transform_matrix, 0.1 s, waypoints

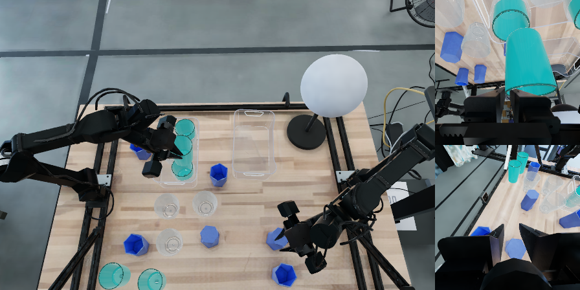R -199 -154 189, -24 65 -73, 93 36 2, 26. L 52 138 243, -13 -70 -71, 98 -22 4, 6. Camera -285 20 1018, 43 0 -90, -1 -100 -1
right matrix: -0.277 0.931 -0.238 -0.199 0.672 0.364 0.645 -0.154 0.687 0.019 -0.726 0.189; gripper: 0.026
left matrix: 0.181 0.975 -0.129 0.052 0.685 -0.219 -0.695 0.138 -0.706 0.037 -0.707 0.243; gripper: 0.006

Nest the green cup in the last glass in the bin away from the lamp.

right matrix: -0.323 0.904 -0.281 -0.208 0.655 0.428 0.622 -0.165 0.683 0.017 -0.731 0.185; gripper: 0.027
left matrix: 0.204 0.967 -0.151 0.062 0.679 -0.251 -0.690 0.148 -0.705 0.038 -0.708 0.243; gripper: 0.000
